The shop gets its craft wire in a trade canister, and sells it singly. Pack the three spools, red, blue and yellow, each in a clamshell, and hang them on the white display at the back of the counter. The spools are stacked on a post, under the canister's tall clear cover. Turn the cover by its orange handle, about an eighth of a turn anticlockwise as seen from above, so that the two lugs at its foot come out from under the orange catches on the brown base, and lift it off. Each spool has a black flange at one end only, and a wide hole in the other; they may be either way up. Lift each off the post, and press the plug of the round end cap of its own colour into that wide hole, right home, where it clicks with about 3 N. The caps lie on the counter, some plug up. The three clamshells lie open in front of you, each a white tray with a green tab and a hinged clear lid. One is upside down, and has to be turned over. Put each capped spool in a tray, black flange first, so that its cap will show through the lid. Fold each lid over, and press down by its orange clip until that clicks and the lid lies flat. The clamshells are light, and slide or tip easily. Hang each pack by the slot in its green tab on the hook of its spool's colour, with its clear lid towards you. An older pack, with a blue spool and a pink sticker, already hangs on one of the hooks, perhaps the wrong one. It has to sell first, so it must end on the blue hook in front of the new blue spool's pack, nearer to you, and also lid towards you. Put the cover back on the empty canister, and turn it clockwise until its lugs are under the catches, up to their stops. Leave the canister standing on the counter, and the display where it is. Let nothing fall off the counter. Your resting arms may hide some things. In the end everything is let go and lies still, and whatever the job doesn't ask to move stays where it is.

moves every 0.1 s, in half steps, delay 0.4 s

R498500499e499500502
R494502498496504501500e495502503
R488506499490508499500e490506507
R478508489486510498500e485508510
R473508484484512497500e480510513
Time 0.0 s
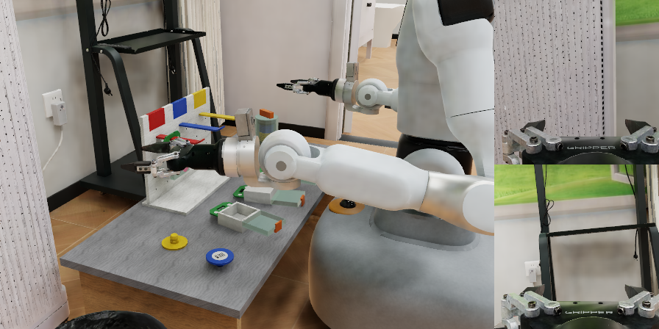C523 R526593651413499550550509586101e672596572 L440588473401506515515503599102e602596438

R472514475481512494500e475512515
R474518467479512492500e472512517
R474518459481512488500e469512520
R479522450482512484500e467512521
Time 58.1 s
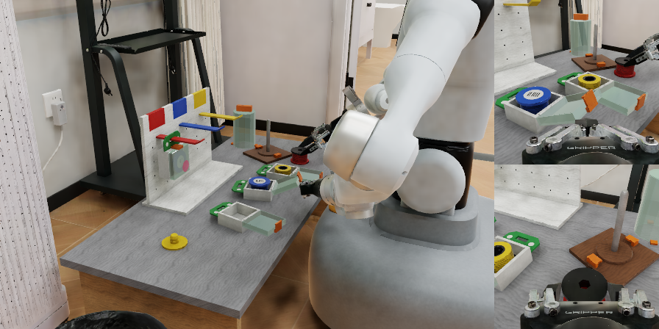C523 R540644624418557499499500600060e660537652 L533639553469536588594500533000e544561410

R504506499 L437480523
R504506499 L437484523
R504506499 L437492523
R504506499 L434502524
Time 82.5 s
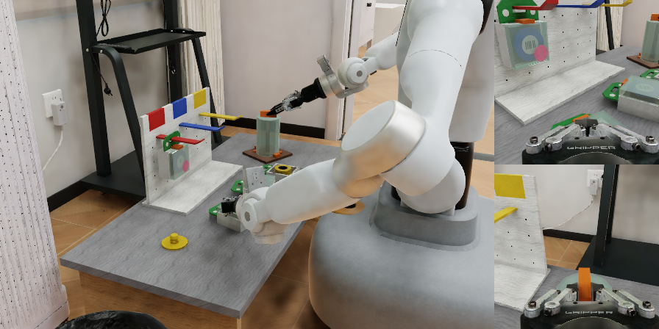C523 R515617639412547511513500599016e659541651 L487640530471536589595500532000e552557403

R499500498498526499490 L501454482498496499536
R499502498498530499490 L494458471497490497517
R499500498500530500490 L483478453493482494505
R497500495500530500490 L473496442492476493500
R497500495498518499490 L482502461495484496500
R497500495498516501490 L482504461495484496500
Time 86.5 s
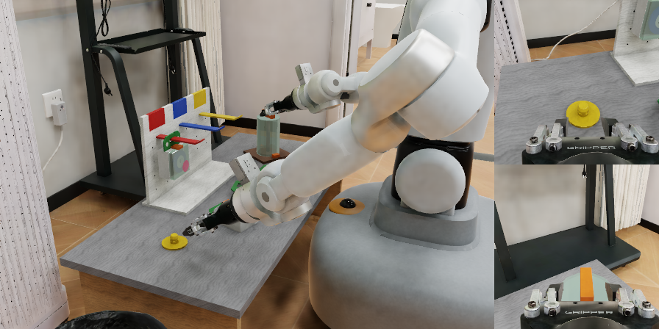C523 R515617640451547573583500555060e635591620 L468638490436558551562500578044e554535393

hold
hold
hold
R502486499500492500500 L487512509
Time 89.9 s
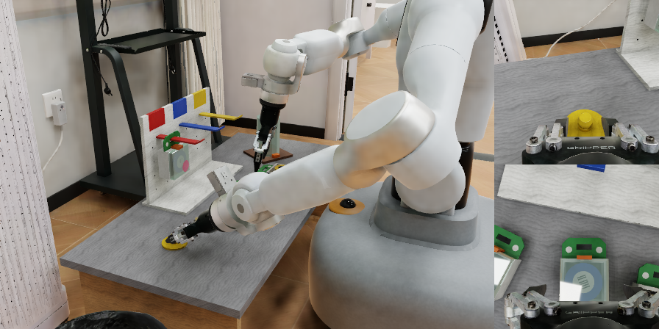C523 R507633563482598504522501597097e578557630 L456648499436558551562500578044e553555401

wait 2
R498518501
R494536500
R496554501e487488496
R494560500e481482494
R491550510
R494540507
R496536501e485486494
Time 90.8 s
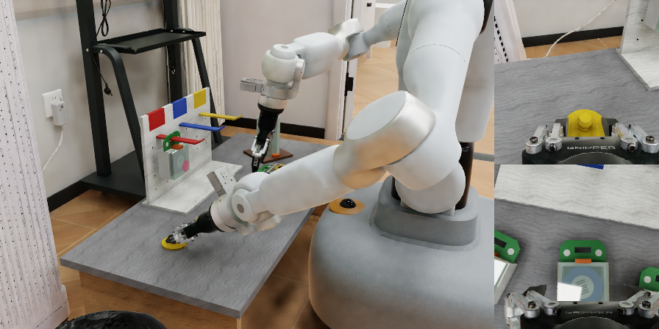C523 R505637563481598503523501597097e578557630 L456648499436558551562500578044e553555401

R498536499e481482494
R496518505
R499506502
hold
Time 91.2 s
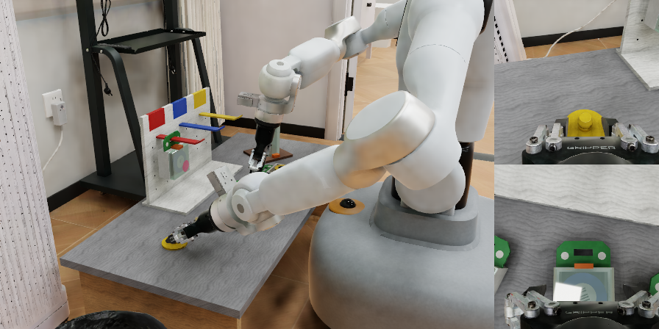C523 R504647564481598503523501597097e576556629 L456648499436558551562500578044e553555401

hold
hold
hold
R500500500502500501465 L500500500499498502464
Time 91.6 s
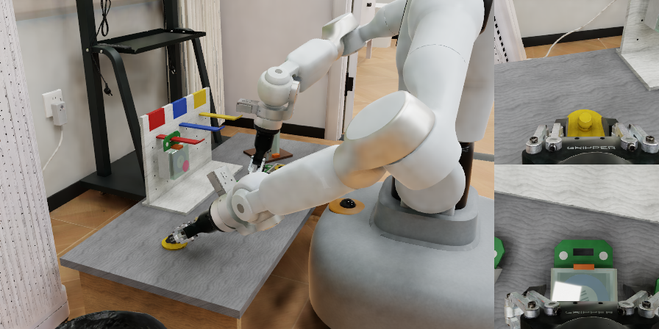C523 R503650564482598504523501597097e574554629 L456648499436558551562500578044e553555401

R500500500502500501465 L500500500499498502464
R500500500500500500473 L503500503500500500475
R500500500500500500486 L502500499500500500490
R500500500500500500486 L502500499500500500490
R500500500500500500486 L501500498500500500490
R500478500 L499478498
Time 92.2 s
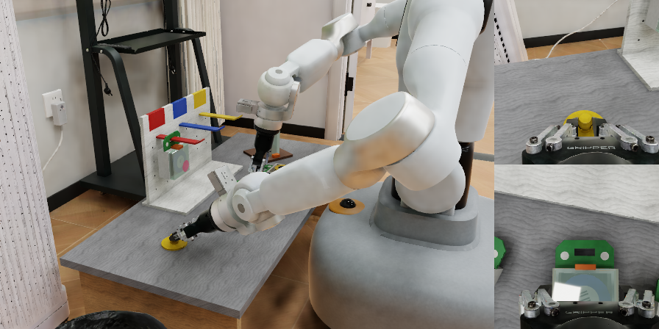C523 R503650564481598504523500597076e574554628 L456648499435557550562501579019e553555401

R500458500 L499456498
R490426499503500511490 L503432503507500496490
R484408499506502523490e497450524 L513422506515498492490
R482424497510502536490e500458521 L525440507525498485490
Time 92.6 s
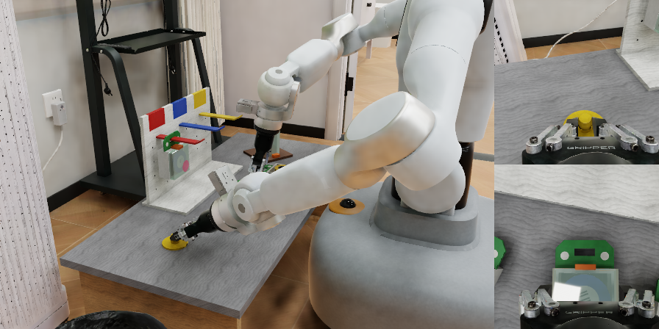C523 R504650564482598504523500597076e574553629 L457648499436557551562500578019e553554401

R481448501514502544490 L536462513536498477490
R495474496515502542490 L538478505538496476490
R495478494515504542490 L537478502538496476490
R495480494513504539490e489506486 L537482501537496473490
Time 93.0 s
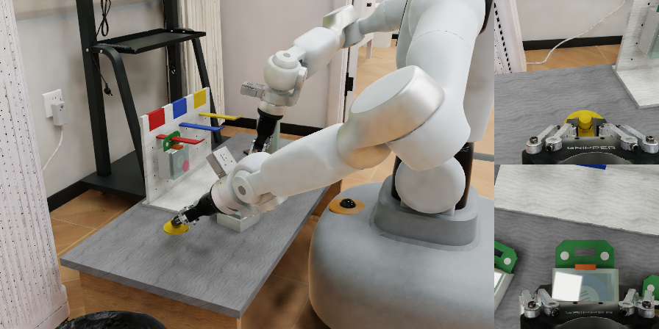C523 R501636564471595508525499597076e574548631 L459636500438557555561490579019e553545397

R495480490513502539490e481504480 L535482500537496473490
R489478495517502542490 L535482502538496476490
R492480493515502542490 L535482500538494476490
R496490493511502533490 L537484501537494473490
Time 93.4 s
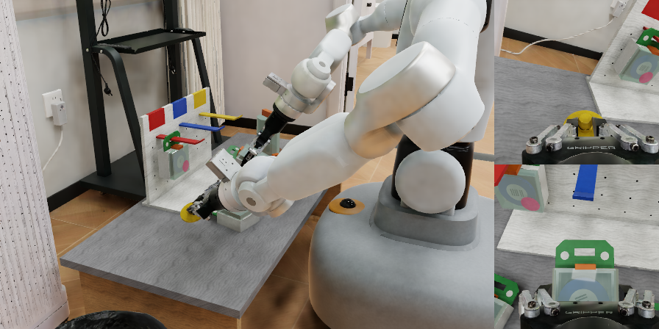C523 R497629566443579520530497595076e574548632 L467630503447549569554457572019e554538394

R497492497509502526490 L537482502537496473490e520514495
R492490500510504524490 L536482504539496474490e524524497
R500498508506508521490e623656478 L537484502539494474490
R506508514505512526490 L539486503539494474490
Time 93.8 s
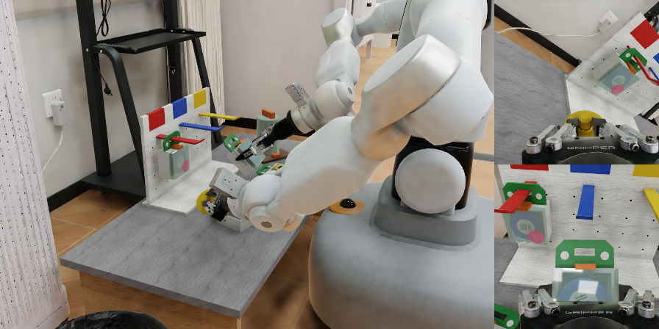C523 R494623566422556529533497594076e573553627 L476625504453537580541428557019e556537393

R490486507512508539490 L540484506539496474490
R489486501513508541490e548566451 L540486506539496474490
R489488503513508539490e544560450 L538486505537496473490
R493496504510506530490 L530490505530496477490
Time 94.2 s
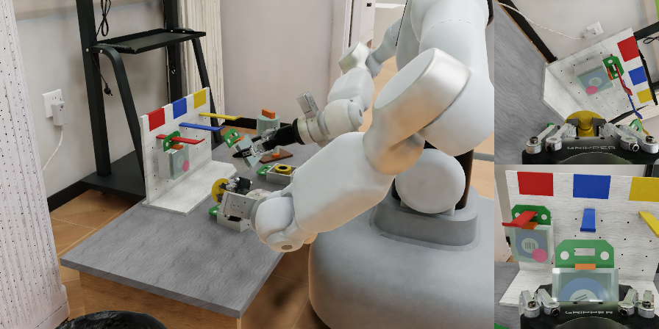C523 R491619565413536534535497594076e588575623 L484621506457521588524409534019e560540392

R493496504508504523490 L522492502522496483490
R495496503505502512490e521522479 L512496501512498493490
Re520516489 L504502501e510510501
hold
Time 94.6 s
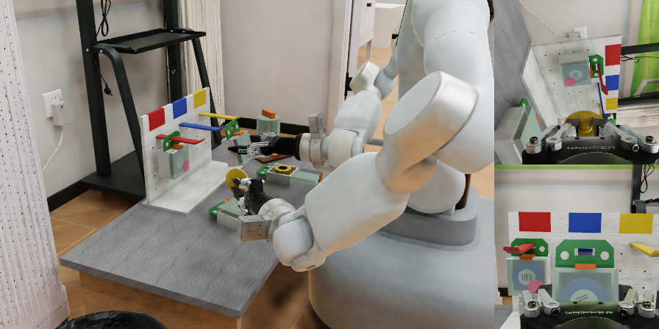C523 R489615566408506540540499592076e596586615 L491617507457504590505400508019e564546393

R498496501
R498496501
R498496501
R498496499
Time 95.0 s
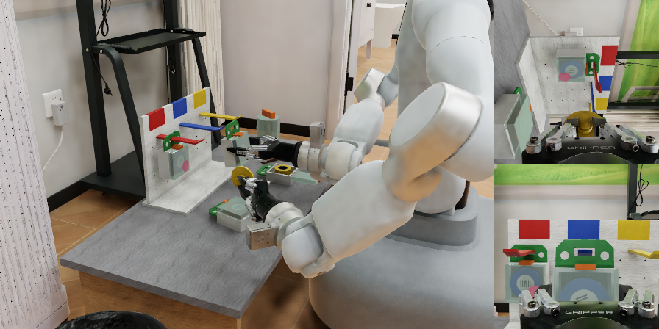C523 R488615566409499541541499591076e599590612 L494616508456500590500400500019e566549394

hold
hold
hold
hold
R483502508499500498490
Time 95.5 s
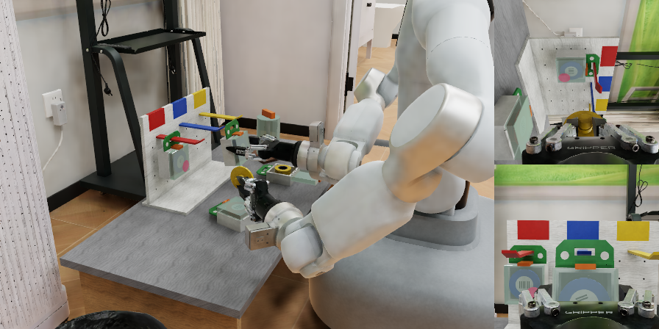C523 R488614566409498541541499591076e599590612 L493616507456500590501400500019e566549394

R468504516
R465502519e520516487
R470506516e531524480
R480520517
R480518517
R474516517e514514481
R469512522501502502490e516518475
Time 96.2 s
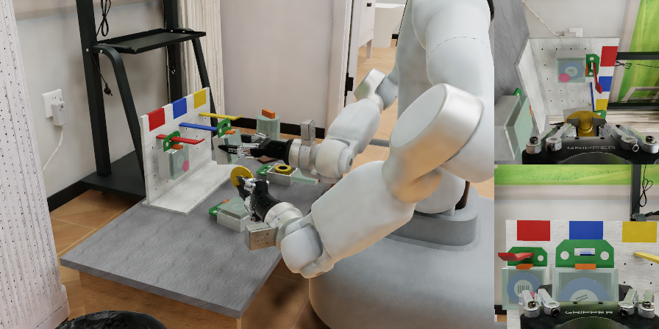C523 R482614568408499540540499592076e599590611 L493616507456500590501400500019e566549394

R462512529502504507490
R455512533502504507490
R452502530504502507490
R455492524502500507490
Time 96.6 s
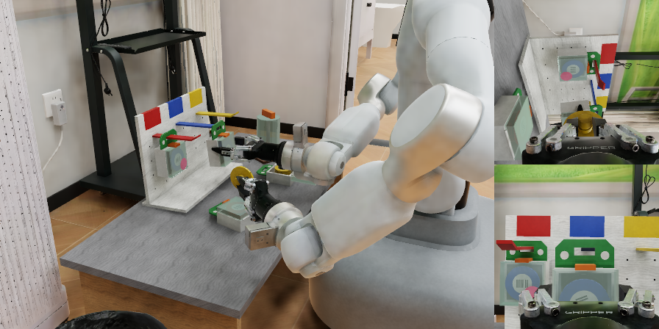C523 R477616570408498540540500592076e601593607 L493616507456500590501400500019e566549394

R463494520503500505490e487500486
R470492516502502507490e492502485
R478492512500502506490
R481496509
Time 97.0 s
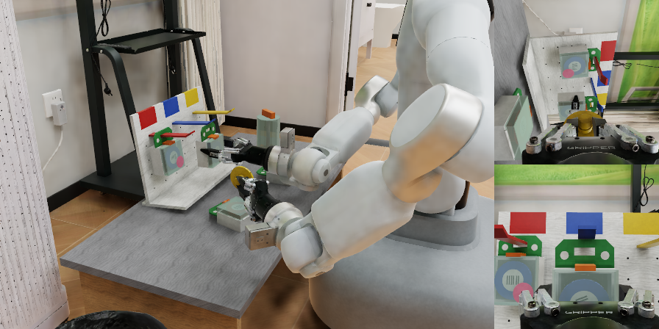C523 R469619574409494541541499591076e599594604 L493616507456500590501400500019e566549394

R481490509
R483490509501500504490
R483490509
R483490509
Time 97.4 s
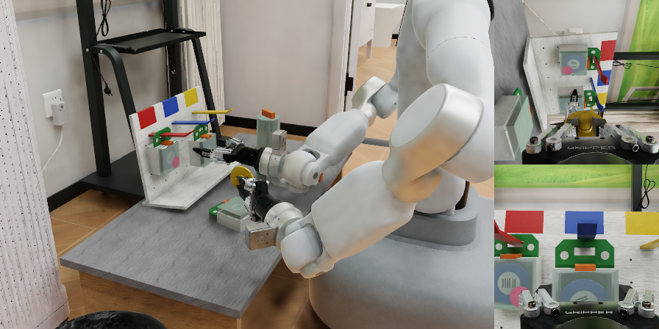C523 R464619577409491541541499591076e597594602 L493616507456500590501400500019e566549394

R486488506
R491488503
R496490501
R496490501
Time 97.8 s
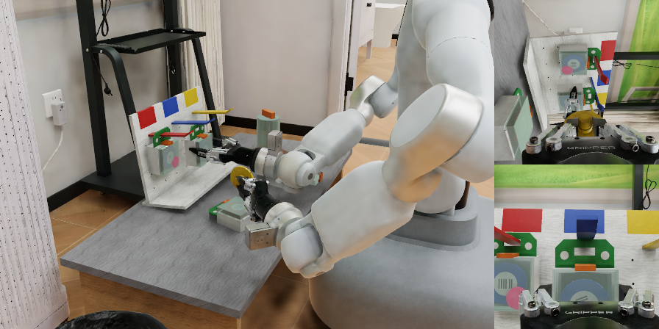C523 R462619578409490541541499591076e596593601 L493616507456500590501400500019e566549394

R496490501
R496490501
R498492501
R498494499
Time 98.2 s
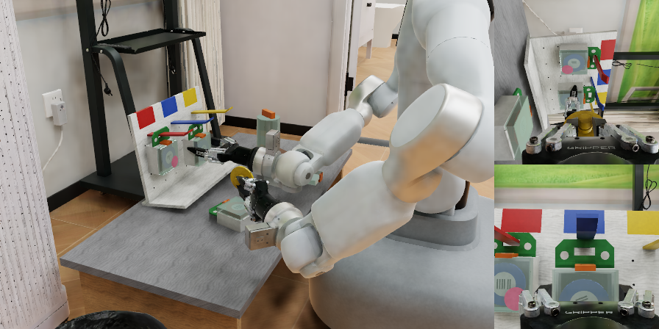C523 R461619579409490541541499591076e595593601 L493616507456500590501400500019e566549394

hold
hold
hold
hold
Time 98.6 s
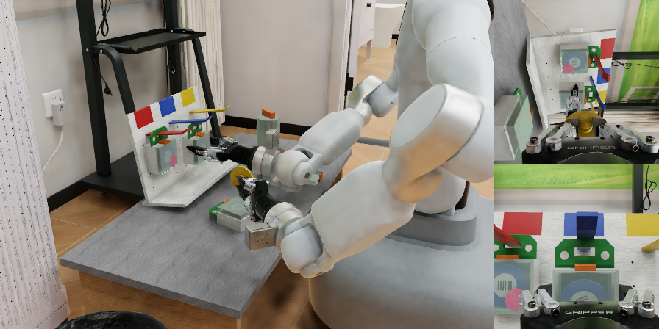C523 R460618579409489541541499591076e595593601 L493616507456500590501400500019e566549394

R507502496
R515506492497500497490
R522510490496500493490
R522510490496500493490
R522510490498500493490
R522510490498500493490
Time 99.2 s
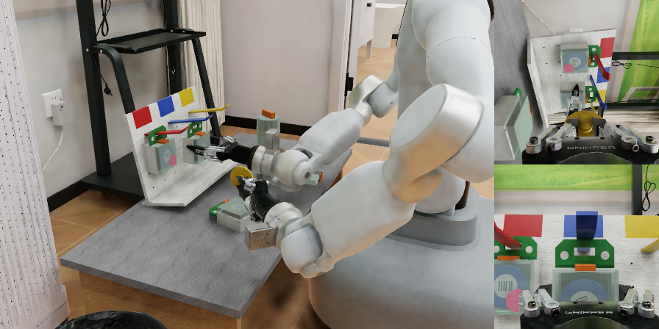C523 R461618579409489541541500591076e595593601 L493616507456500590501400500019e566549394

R519510491496500493490
R519510491496500493490
R517510491497498495490
R517510492497498495490
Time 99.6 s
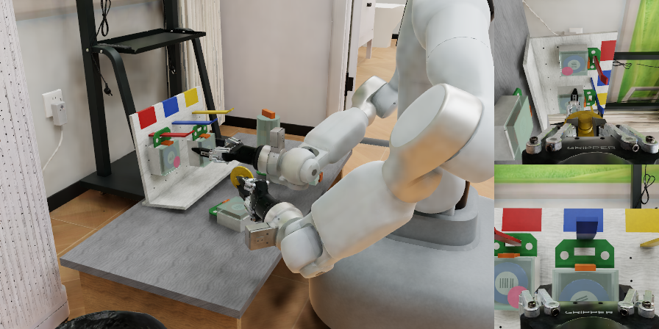C523 R464620577409495542542500591076e598594602 L493616507456500590501400500019e566549394

R514508494
R514508494499500496490
R512508493
R512508493499500496490
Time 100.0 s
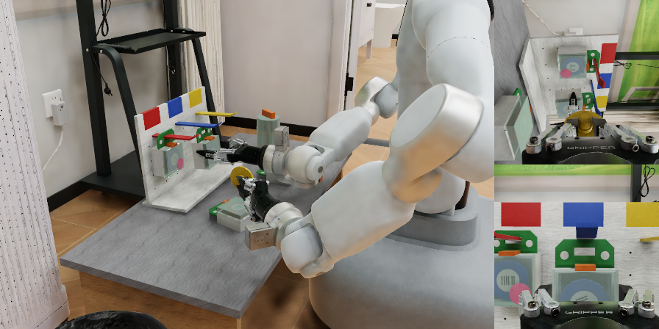C523 R468621576409499541541500591076e600594603 L493616507456500590501400500019e566549394

R517510492498500493490
R520514489496500493490
R527516487495500490490
R534520485495498488490
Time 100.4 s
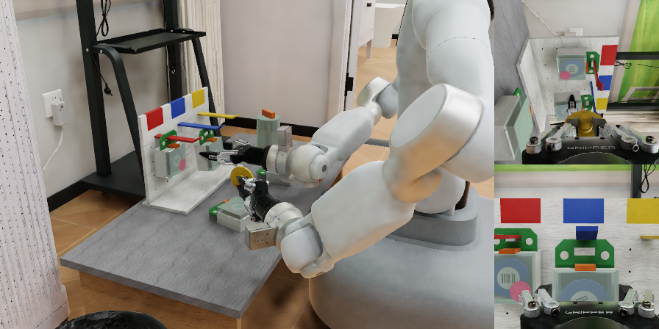C523 R470622575409501541541500591076e601595604 L493616507456500590501400500019e566549394

R550518479497498491490
R562516474500500494490e548518491
R562510468e552520486
R556504473
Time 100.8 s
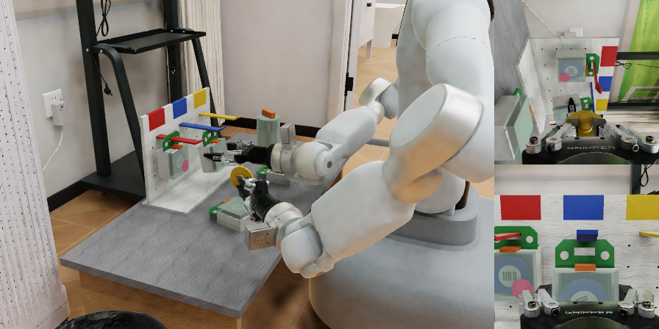C523 R473623573409506542542501591076e604595604 L493616507456500590501400500019e566549394

R537506486
R524496490
R519480491e529508494
R513476491e530510490
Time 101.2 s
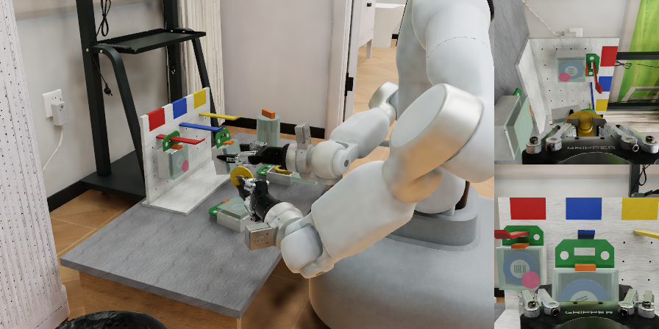C523 R483622568409508542542500591076e610598603 L493616507456500590501400500019e566549394

R509486497
R500498500
R495508503
R493514504e511506491
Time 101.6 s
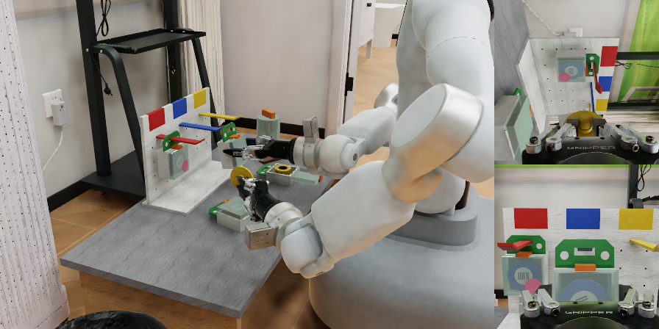C523 R486616567409508541542500591076e614598603 L493616507456500590501400500019e566549394

R498516501e514506489
R504520499
R506520495
R506518495
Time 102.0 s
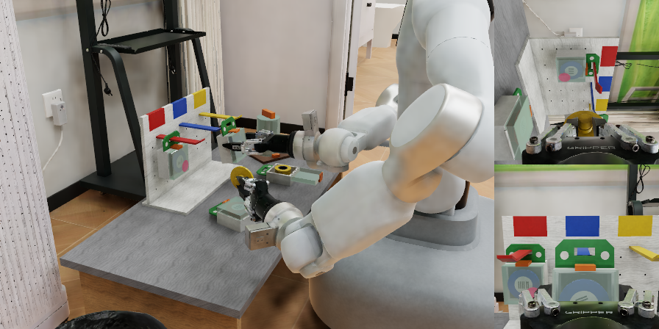C523 R485613567409508541542501591076e615599603 L493616507456500590501400500019e566549394

R505514497
R503508497
R502506499
R502504501
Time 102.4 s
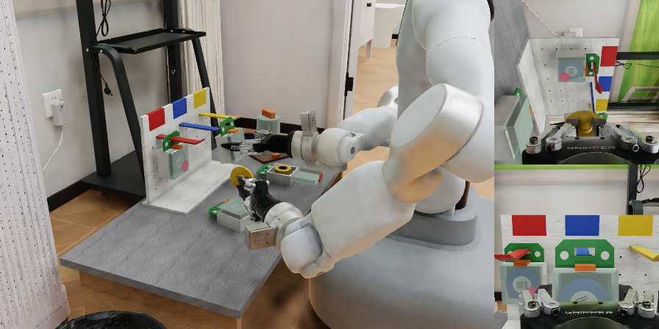C523 R485614568409509542542500591076e616600602 L493616507456500590501400500019e566549394

hold
hold
hold
hold
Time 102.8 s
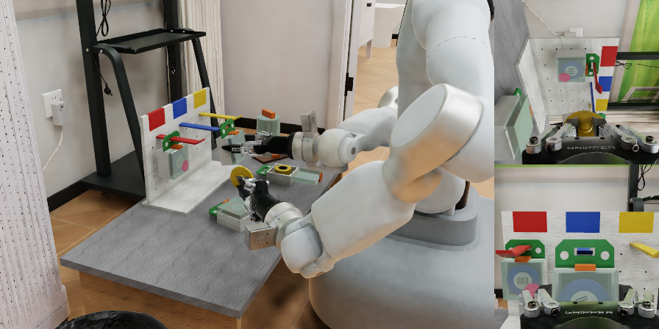C523 R485615567409510541542500591076e616600601 L493616507456500590501400500019e566549394

R495500503
R488502505
R485500508
R483496508
R483498508
R483500509
R480504511
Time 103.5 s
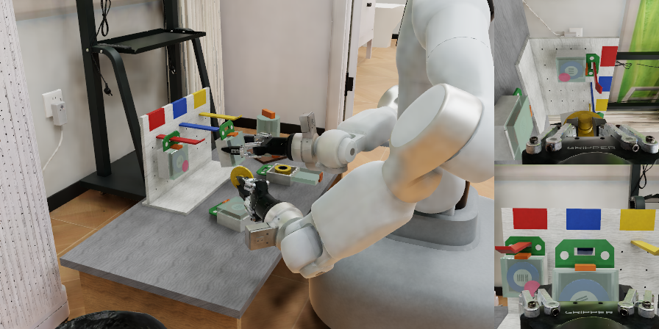C523 R484616568409510541541499591076e616599602 L493616507456500590501400500019e566549394

R478506510
R477508516499500502490
R473508519501502504490
R461506526504502507490
